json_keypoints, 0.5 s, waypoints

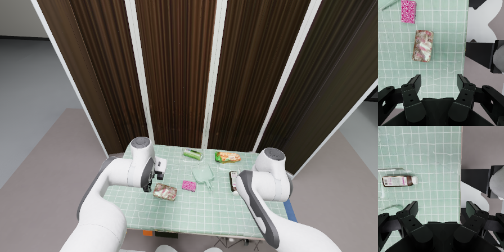R 327 -254 310, -2 -1 -100, -100 1 2, 85. L 343 240 306, 0 1 -100, -100 -1 0, 63. Camera -47 44 1142, 69 3 -72, 7 -100 3
{"right": {"points": [330.1, -252.1, 430.1, 379.7, -254.2, 308.9, 274.7, -253.5, 311.4]}, "left": {"points": [343.0, 238.6, 426.0, 301.4, 239.9, 306.1, 384.0, 240.8, 305.9]}}

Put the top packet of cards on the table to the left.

{"left": {"points": [429.9, 113.2, 298.5, 399.0, 115.9, 178.5, 460.9, 111.5, 178.5]}}
